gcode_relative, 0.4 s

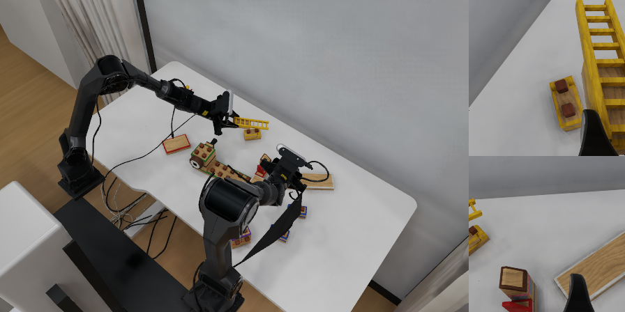R 393 -220 219, 81 25 -53, 15 -97 -21, 44. L 476 68 147, 62 -46 -64, -75 -60 -30, 31. Camera -242 -561 1182, 46 40 -79, 66 -75 0

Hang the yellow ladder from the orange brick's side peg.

T1 G91 G1 X-6.6 Y9.2 Z-25.2 A12.5 B20.3 C-16.9 S43.2
T2 G91 G1 X-82.3 Y-36.9 Z30.2 A13.4 B1.1 C-8.0 S0.0
